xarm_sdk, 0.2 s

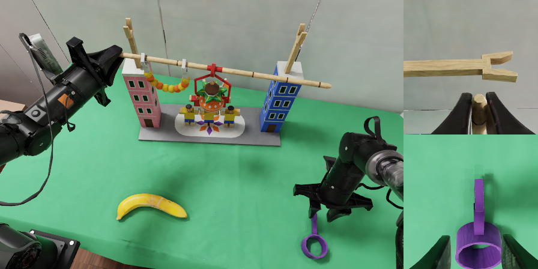R 227 -313 71, -31 -2 -95, -1 -100 2, 36. L 379 194 338, 94 -34 0, 1 0 100, 10. Camera 10 -66 724, 49 11 -86, 21 -98 0
right.set_servo_cartesian([227.0, -313.3, 71.4, 178.7, 17.8, -0.8])
right.set_gripper_position(304)
left.set_servo_cartesian([379.1, 194.3, 338.2, 90.3, 0.1, 70.2])
left.set_gripper_position(81)

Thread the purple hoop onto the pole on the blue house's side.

right.set_servo_cartesian([221.3, -317.3, 63.7, 179.7, 19.8, -0.5])
right.set_gripper_position(297)
left.set_servo_cartesian([379.0, 194.3, 338.1, 90.3, 0.0, 70.2])
left.set_gripper_position(0)
